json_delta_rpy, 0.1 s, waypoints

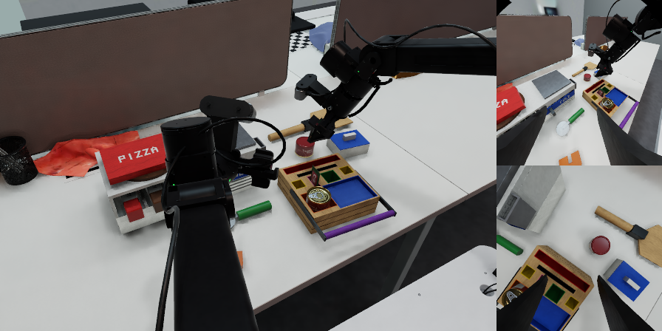R 441 -125 133, 37 22 -90, 51 -86 0, 73. L 327 145 249, 67 -66 -34, -70 -71 0, 74. Camera -113 349 631, 68 -35 -65, -45 -89 0

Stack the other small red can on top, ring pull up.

{"right": {"position": {"x": 51.0, "y": -24.4, "z": -14.6}, "rotation": {"roll": 0.1, "pitch": 0.4, "yaw": -1.3}, "grip": 0.85}, "left": {"position": {"x": -0.4, "y": 0.4, "z": -0.5}, "rotation": {"roll": 0.3, "pitch": 0.0, "yaw": -0.5}}}
